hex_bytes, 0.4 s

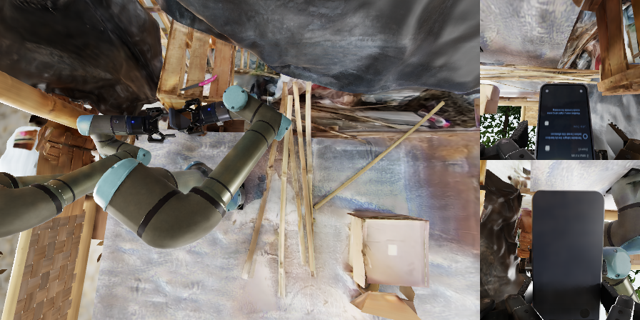R -269 706 271, -97 20 -13, 13 0 -99, 76. L -301 745 269, 93 34 12, -13 0 99, 87. Camera 984, -3 99 16, 100 3 0

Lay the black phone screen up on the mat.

80080080080080080098F8067F79BF800800800010
